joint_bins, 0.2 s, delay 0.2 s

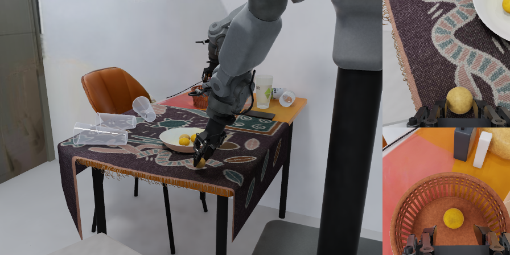R joints 9 49 -73 54 148 1 55, 634 -466 78, 28 -40 -87, -82 -57 0, 54. L joints -6 -23 89 -102 -86 16 -21, 383 283 36, 39 -17 -90, -39 -92 0, 38. Camera -13 1267 493, 38 -87 -31, -92 -40 0

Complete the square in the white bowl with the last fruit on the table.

128 128 128 128 128 128 128 158 140 102 107 133 111 136 105 87
